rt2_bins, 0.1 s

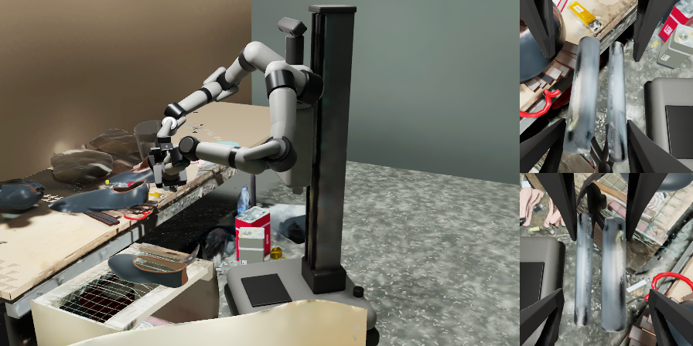R 463 -65 139, 0 69 -72, 100 0 0, 70. L 459 6 128, -2 -70 -72, -100 0 3, 50. Base. Camera 591 1744 796, -23 -91 -34, -97 25 0

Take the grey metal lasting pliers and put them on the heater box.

0 128 128 128 128 128 128 52 128 127 129 128 128 128 231 128 128 128
